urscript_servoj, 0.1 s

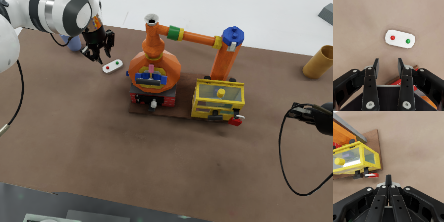R joints 41 -40 -30 -152 -22 147 36, 466 -294 232, 48 24 -85, -8 -95 -31, 0. L joints -18 17 10 -99 -4 119 -62, 647 341 120, 3 -1 -100, 85 -53 3, 39. Camera 140 4 763, 45 8 -89, 19 -98 1
servoj([0.7123, -0.6983, -0.5279, -2.6558, -0.3820, 2.5630, 0.6361]) # right
rq_move(255) # right
servoj([-0.3217, 0.3032, 0.1690, -1.7335, -0.0631, 2.0776, -1.0869]) # left
rq_move(140) # left

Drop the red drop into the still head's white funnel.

servoj([-0.2734, 0.4151, 0.1394, -1.6520, -0.0638, 2.0789, -1.1040]) # left
